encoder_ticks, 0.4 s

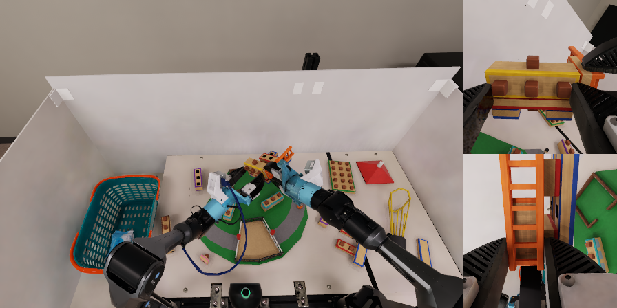R joints 33 71 -59 -4 19 84, 344 -52 280, 74 49 -46, -27 -41 -87, 31. L joints -30 93 -37 21 -57 -43, 365 5 242, 69 -72 9, -65 -57 49, 76. Camera -80 70 905, 63 0 -78, -2 -100 -1
2427,2858,1381,2006,2264,2998,31,1709,3101,1627,2285,1395,1561,76

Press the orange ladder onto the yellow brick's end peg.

2427,2854,1386,2009,2260,2995,0,1706,3096,1630,2269,1407,1568,35
